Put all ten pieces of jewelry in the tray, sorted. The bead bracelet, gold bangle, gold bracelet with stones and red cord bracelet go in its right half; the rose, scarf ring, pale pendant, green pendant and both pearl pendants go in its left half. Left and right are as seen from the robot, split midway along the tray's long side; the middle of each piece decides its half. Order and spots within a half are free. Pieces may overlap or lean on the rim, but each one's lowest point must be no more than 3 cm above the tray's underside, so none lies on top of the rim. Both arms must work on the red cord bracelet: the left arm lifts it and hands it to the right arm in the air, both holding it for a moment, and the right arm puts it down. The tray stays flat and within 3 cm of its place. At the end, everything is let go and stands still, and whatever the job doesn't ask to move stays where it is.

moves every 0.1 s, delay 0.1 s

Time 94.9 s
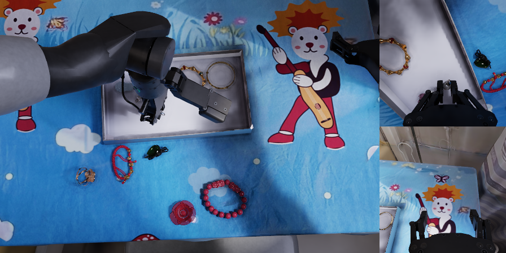C574 R571675342490556582599497514072e594668216 L482716321500600501462501407013e429601284

L498531501e505526500
L500523496
L501511498
L501507501
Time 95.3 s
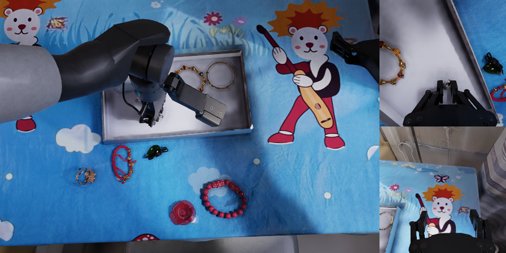C574 R571675342490556582599497514072e594668216 L481724321499600501461500408013e431606285

L501506500500501500514
L500504500500501500512
L500501500500500500508
hold
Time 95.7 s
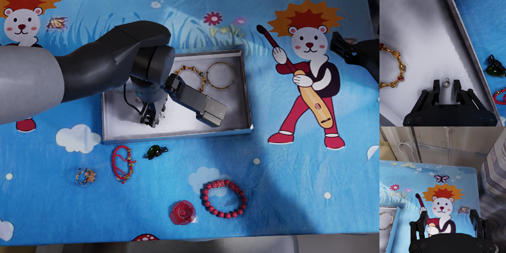C574 R571675342490556582599497514072e594668216 L482725321500600501461500408023e431607285

L499491500
L500482500
L500473502
L501468501
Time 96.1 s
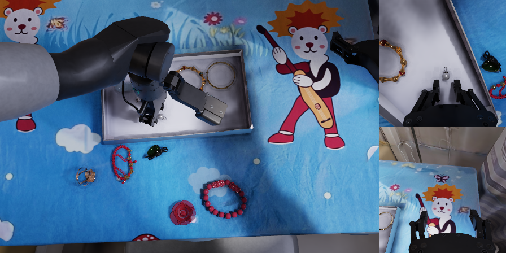C574 R571675342490556582599497514072e594668216 L481720320499600500461500408023e430604285

L501479502e492492497
L501493502e496501498
hold
L500502499
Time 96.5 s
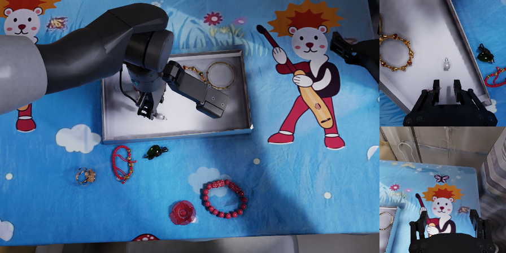C574 R571675342490556582599497514072e594668216 L482713321500600501461501408023e428601284

L503500485500502501531
L506499470500504501531
L505498478500503500519
L504499478500503500500
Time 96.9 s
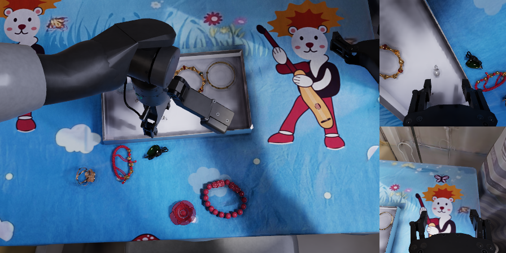C574 R571675342490556582599497514072e594668216 L483713314499600500458500409052e426600283

L505499472501503500500
L507500464500504500500
L507500465500504500500
L508500464500504500500
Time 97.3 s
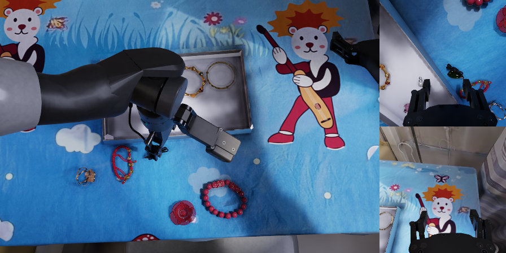C574 R571675342490556582599497514072e594668216 L486713303499600501455501411053e424600282

L507501464500504500500e495509498
L507502463499505500500e496511498
L509501462499504499500
L509501466500504499500
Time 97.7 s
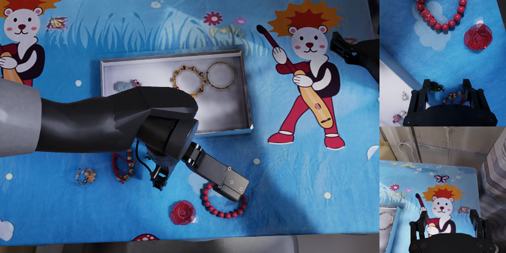C574 R571675342490556582599497514072e594668216 L489713288498600501450500413053e423603282

L505501478
L504502483
L504503484500502500500
L505504482
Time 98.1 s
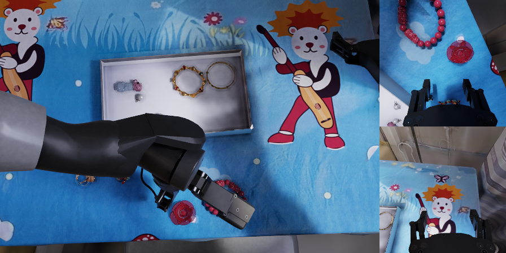C574 R571675342490556582599497514072e594668216 L491713280499600501448501415053e424606282

L504503486
L503503488500502500500
L503502491
L503502492
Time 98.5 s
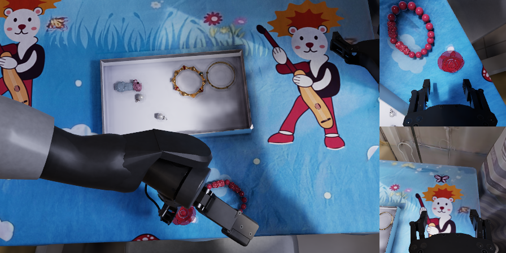C574 R571675342490556582599497514072e594668216 L493714274499600501446501416053e425608282

L502502492e506498503
L502502491500502500500e506497503
L501502494
L501501497
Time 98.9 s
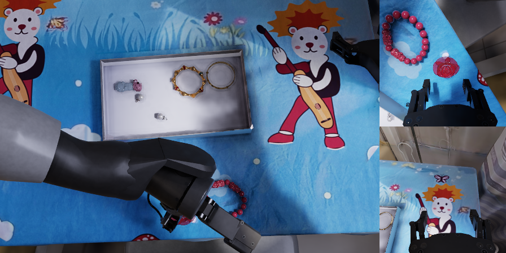C574 R571675342490556582599497514072e594668216 L494715271499600501445500417053e427608283

L500501498
hold
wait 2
L500510500500500500506
L500519500500500500506
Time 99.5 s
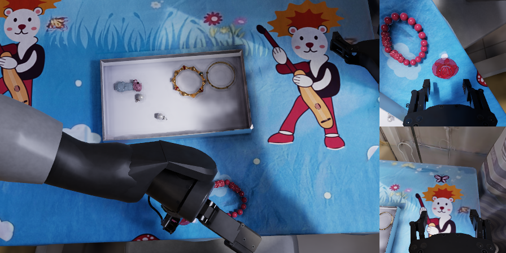C574 R571675342490556582599497514072e594668216 L494715271499600502444501417054e427609283

L500524500
L500525499
L499519499
L499512499
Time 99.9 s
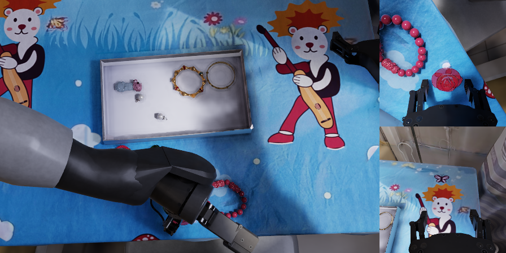C574 R571675342490556582599497514072e594668216 L494724271499600502444501417058e429614283

L500505500500500500495
L500502500500500500495
L500502500500500500490
L500501499500500500490
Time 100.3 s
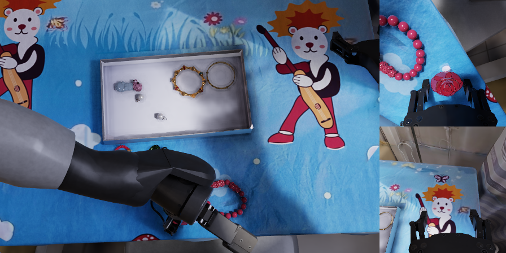C574 R571675342490556582599497514072e594668216 L494726271499600502444501417054e429615283

L499501499500500500490
L499500500500500500490
L499500500499500500490
L499500500500500500490
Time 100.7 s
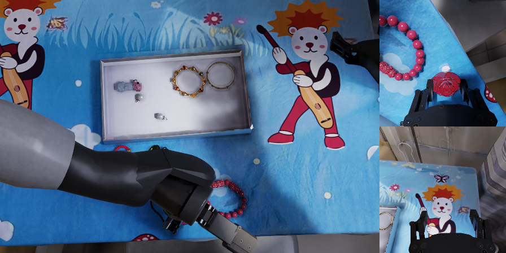C574 R571675342490556582599497514072e594668216 L494726271499600502444501417043e429615283

L499500501500500500490
L499500501500500500495
L500500501500500500495
L499495501500500500495
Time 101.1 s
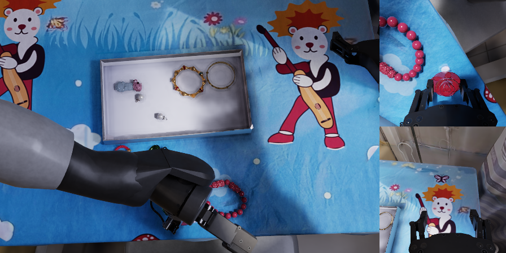C574 R571675342490556582599497514072e594668216 L494726271500600501444501417042e429615283

L499490501500500500505
L500482501
L501476501
L501474502
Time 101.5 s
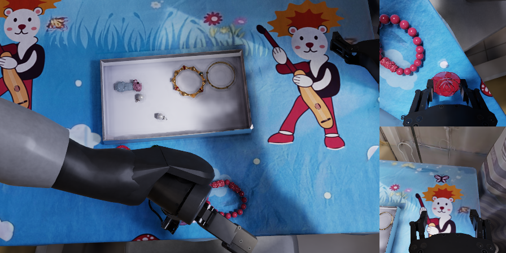C574 R571675342490556582599497514072e594668216 L494721270499600501444500417042e428612283

L501474502
L501484502e501485502
L501494502e503491502
L500499502
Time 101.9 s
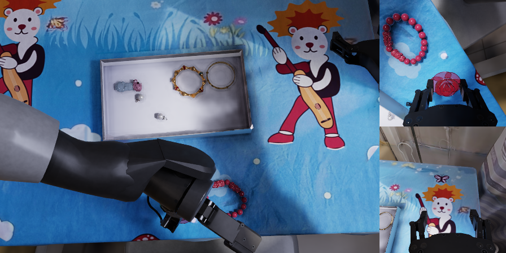C574 R571675342490556582599497514072e594668216 L494713271500600501445501417042e427606283

hold
L498498515500501500500
L495497530500503500500
L495497528
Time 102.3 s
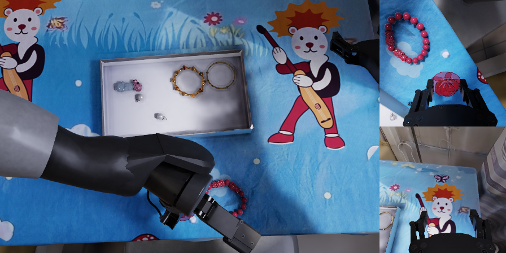C574 R571675342490556582599497514072e594668216 L494713274500600500443500418042e427604283

L494498528501501501500
L494499532500503501500
L493498540502503501500
L495498525
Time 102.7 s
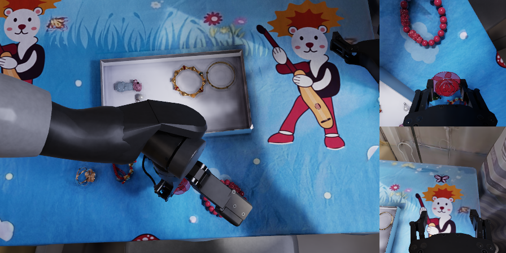C574 R571675342490556582599497514072e594668216 L491712287500600501439500421042e427598284

L495499525501501501500
L494500531500503500500e498501499
L493499540501503500500e497502499
L496500524
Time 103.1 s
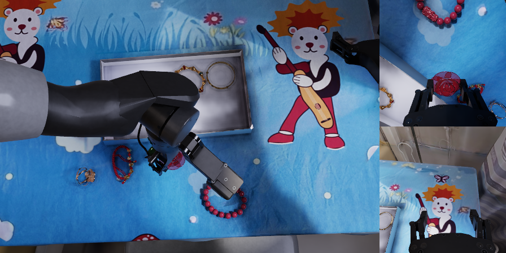C574 R571675342490556582599497514072e594668216 L489712297499600501436501423042e427597284

L496500524500501500500
L495500530500503500500
L493500539501503501500
L495500525
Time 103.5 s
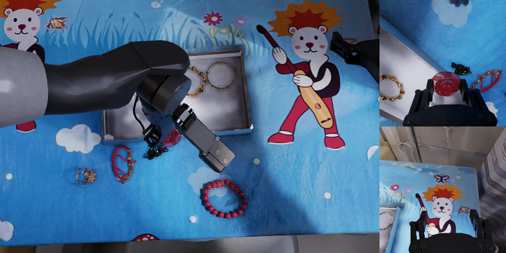C574 R571675342490556582599497514072e594668216 L487712308500600501433501425042e428597284

L495500525501501500500e501506501
L494500530500503500500e503508501
L494500537500502500500
L497500524
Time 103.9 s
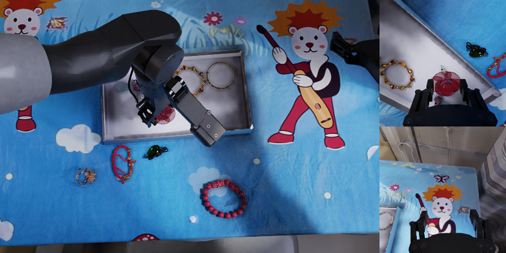C574 R571675342490556582599497514072e594668216 L484712320500600501431501428042e430598285

L497506522501502500500
L496512527500504500500
L494512526500503501500
L495522513
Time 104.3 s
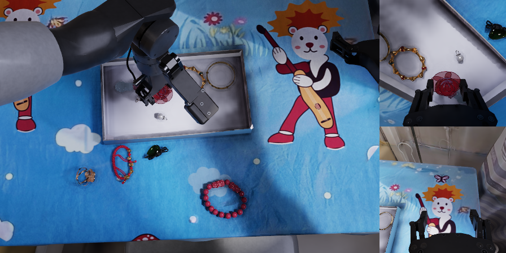C574 R571675342490556582599497514072e594668216 L483714330500600502428501431042e434602286

L498531503
L499523498
L499512499
L500507501
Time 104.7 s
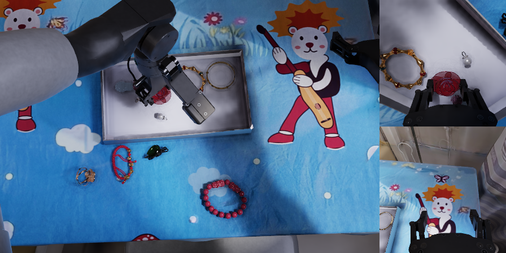C574 R571675342490556582599497514072e594668216 L482723332499600501427501431042e438607287

L500506500500501500514
L499503500500501500513e498506499
L499501500500500500508e497505499
L500499499
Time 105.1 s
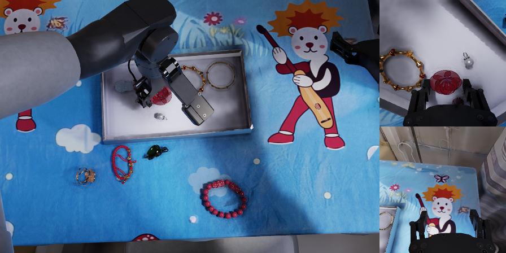C574 R571675342490556582599497514072e594668216 L482724332499600502426501432053e438609287

L500490500
L500481500
L501471502
L501467502
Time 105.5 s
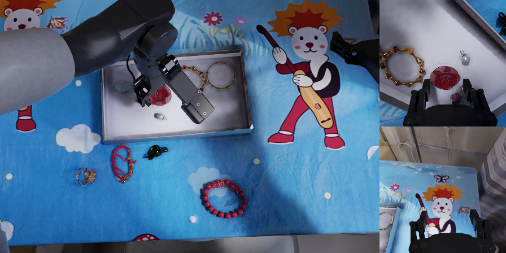C574 R571675342490556582599497514072e594668216 L482720332499600501427500432054e436607287

L501479502
L500492502
hold
hold
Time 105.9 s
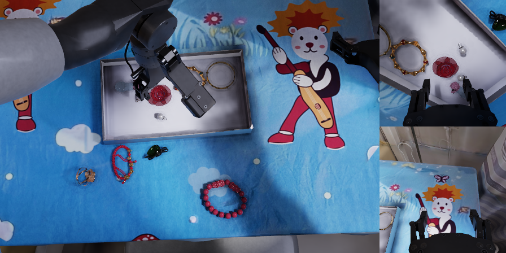C574 R571675342490556582599497514072e594668216 L482713332500600502427501432054e433602286

L491498490500502500495
L482497480500503500495
L476497475500504500500
L476497474500504500500
L479498477500503500500
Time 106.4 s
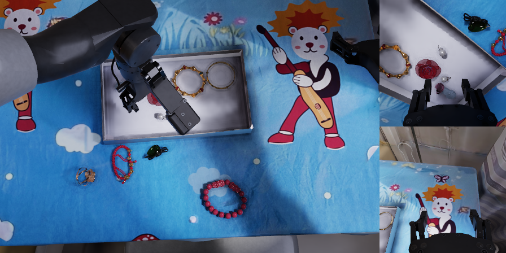C574 R571675342490556582599497514072e594668216 L475712324500600501424501436050e425599283

L479499476500504500500
L477499474500504500500
L479500476500503500500e473503482
L479500477500503500500e472506480
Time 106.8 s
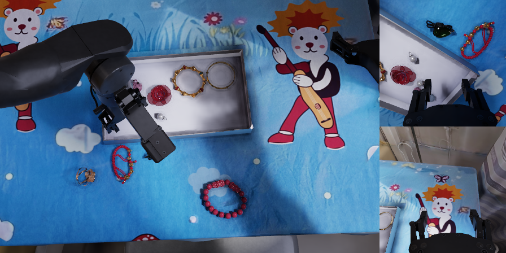C574 R571675342490556582599497514072e594668216 L467712314500600502420501440050e416596277

L479500472499504500500
L480500474499504500500
L479500475500503500500
L479500476500503500500e474506473
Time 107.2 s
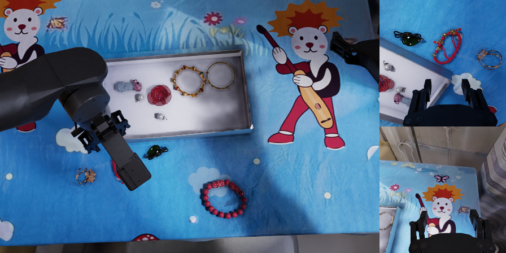C574 R571675342490556582599497514072e594668216 L458712304499600501417500444050e406597268

L481500477500503500500e475509473
L490500485
L492500487499502499500
L490500488
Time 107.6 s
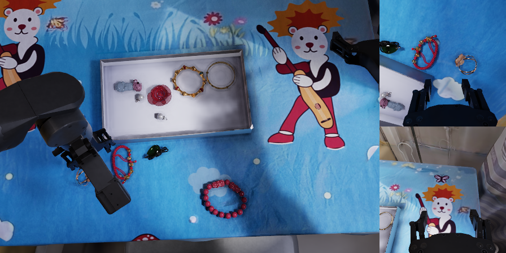C574 R571675342490556582599497514072e594668216 L452712296500600502415501448050e398598259

L489500489500501500500
L492500491e490507485
L494500493500501500500e491508486
L495501493
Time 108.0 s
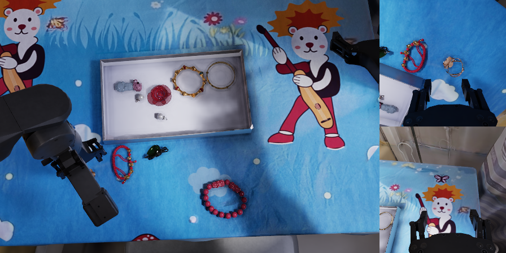C574 R571675342490556582599497514072e594668216 L449712292500600502414501449050e395599254

L495500494
L495500494500501500500
L495501493
L496500495
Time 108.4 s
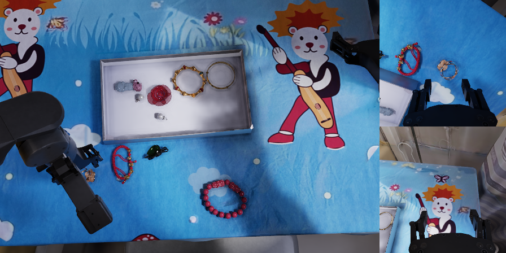C574 R571675342490556582599497514072e594668216 L447712289500600501413501450050e393600251

L498500498
hold
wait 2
L500507501
L500514502500501500500
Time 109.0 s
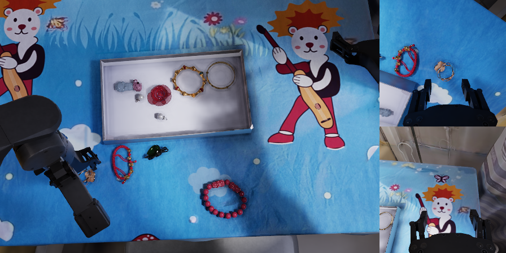C574 R571675342490556582599497514072e594668216 L446712289500600502413501450050e393600250

L499522500
L499525498
L499519497e503513503
L499512498e501511500
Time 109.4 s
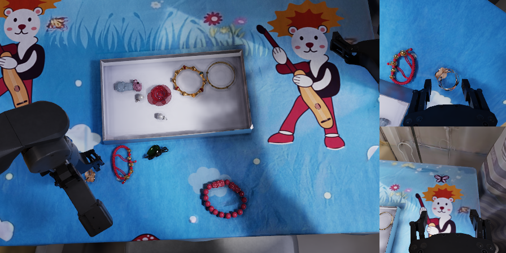C574 R571675342490556582599497514072e594668216 L446720289500600502413501451050e394603253

L500505499500500500494
L500502500500500500494
L501500500500500500488
L501500500500500500488
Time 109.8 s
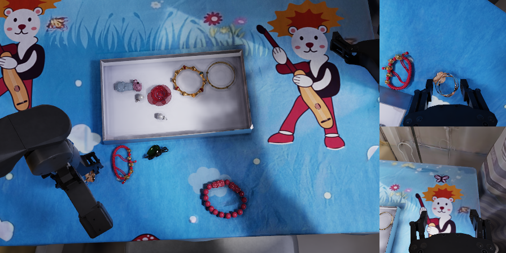C574 R571675342490556582599497514072e594668216 L446722289500600502413501451043e394605253

L501500500500500500488
L501500500500500500488
L501500500500500500494
L500500500500500500494
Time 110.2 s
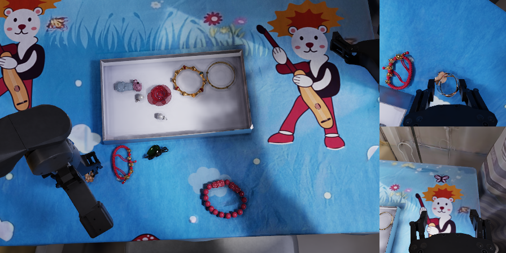C574 R571675342490556582599497514072e594668216 L446722289500600502413501451039e394605253

L500495499500500500494
L500490499500500500504
L500482501
L500477502
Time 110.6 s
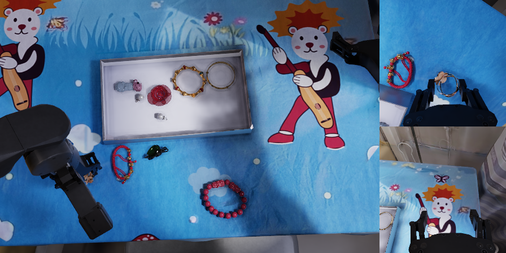C574 R571675342490556582599497514072e594668216 L446719288499600501412500452039e394604252

L501474503
L501474503
L501484502
L500495502
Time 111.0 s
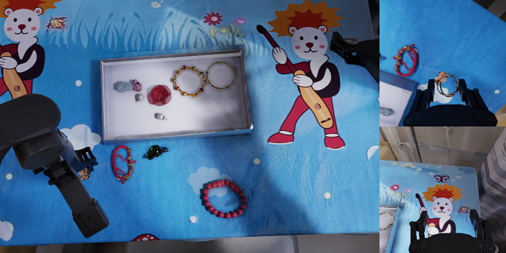C574 R571675342490556582599497514072e594668216 L446710288499600501412500452039e392601249

hold
hold
L509498513500501500500
L518496525500502500500
L515497522
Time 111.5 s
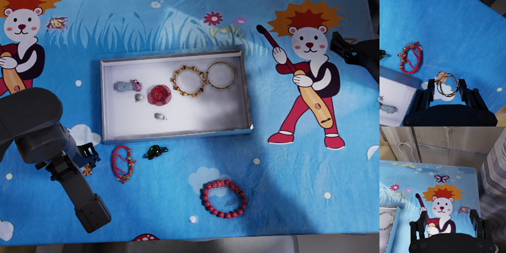C574 R571675342490556582599497514072e594668216 L449709291500600501412500452039e393601251

L514499522500502500500
L518499526500503500500
L522499530501503500500
L513500518
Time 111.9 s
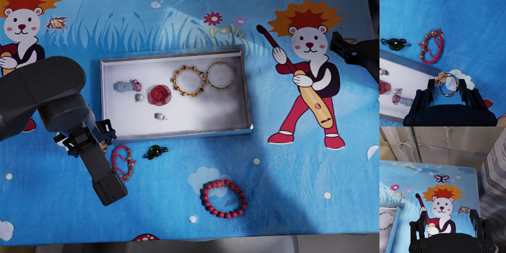C574 R571675342490556582599497514072e594668216 L456708302500600502410501456039e399601261

L513500519500502500500
L518501524499503500500
L522500530500503500500
L513500519e518496516
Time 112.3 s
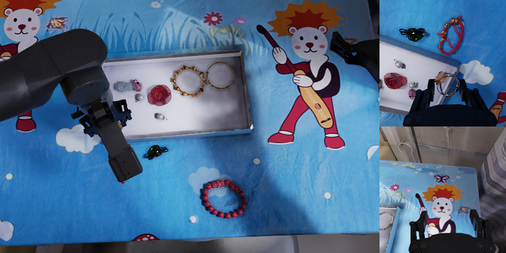C574 R571675342490556582599497514072e594668216 L462708311500600501409501459039e407602269

L513505518500502500500e520498516
L516510525500503501500
L517510524500503500500
L509521511
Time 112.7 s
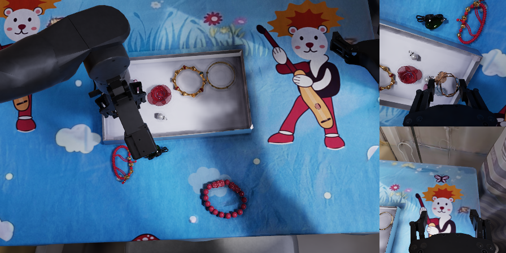C574 R571675342490556582599497514072e594668216 L468710320500600501407500462039e415603276

L502531503
L499524498
L499513498
L499508500
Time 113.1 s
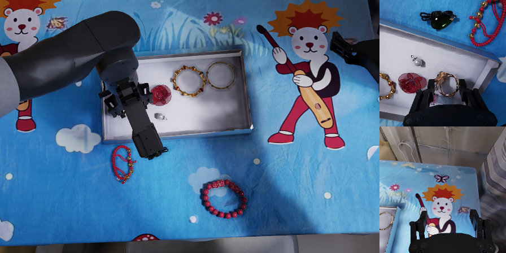C574 R571675342490556582599497514072e594668216 L470719322501600501407501463039e420607279

L499506499500501501514
L499504499500501501512
L500501500500500500508
L499499500
